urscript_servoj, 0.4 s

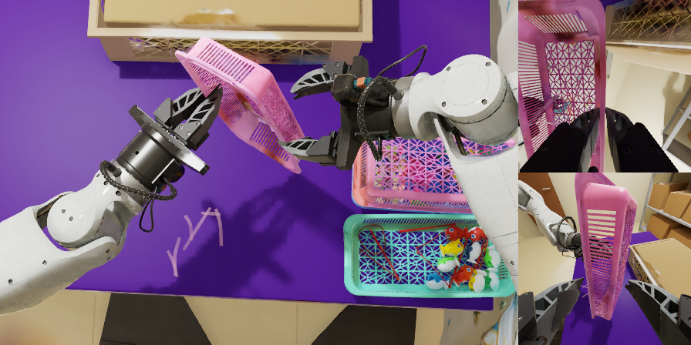R joints -46 -47 47 -91 29 30 69, 430 -40 330, -2 83 -56, 99 -5 -10, 71. L joints 75 -36 -31 -103 120 27 -6, 467 79 283, 84 -54 5, 53 79 -29, 7. Camera 133 -36 1343, 21 3 -98, 15 -99 0
servoj([-0.7960, -0.8204, 0.8262, -1.5882, 0.5117, 0.5165, 1.2000]) # right
rq_move(27) # right
servoj([1.3021, -0.6343, -0.5472, -1.8017, 2.1005, 0.4796, -0.1071]) # left
rq_move(233) # left

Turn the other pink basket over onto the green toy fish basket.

servoj([-0.7804, -0.8226, 0.7811, -1.5871, 0.5370, 0.5105, 1.1644]) # right
rq_move(30) # right
rq_move(255) # left
